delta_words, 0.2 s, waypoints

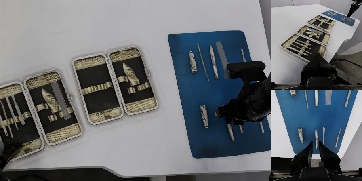R 407 812 255, 0 100 0, 98 0 19, 19. L -52 834 167, 60 60 53, 72 -11 -68, 0. Camera 851, 21 92 34, 97 -22 0

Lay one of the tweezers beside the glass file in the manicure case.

R down 1 tipaway 0 open 1 L left 5 down 8 near 3 tipnear 2 tipleft 2
